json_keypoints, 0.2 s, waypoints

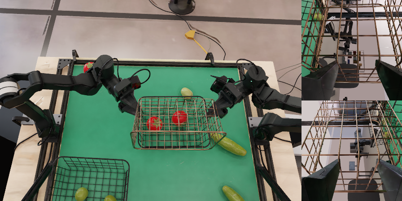R 5 -175 267, -57 82 0, -1 -1 -100, 53. L 4 73 266, -74 -67 -2, -1 -1 100, 53. Camera -290 41 1019, 41 -1 -91, 1 -100 2
{"right": {"points": [73.3, -273.7, 267.7, 5.2, -174.6, 303.4, 4.9, -175.3, 230.9]}, "left": {"points": [92.8, 153.9, 268.2, 3.8, 72.5, 302.6, 4.4, 73.6, 230.1]}}

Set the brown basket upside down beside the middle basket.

{"right": {"points": [-12.6, -283.9, 316.5, -86.5, -185.7, 311.4, -63.2, -185.4, 263.0]}, "left": {"points": [-8.9, 144.6, 337.9, -98.0, 61.4, 320.6, -73.6, 63.2, 272.0]}}
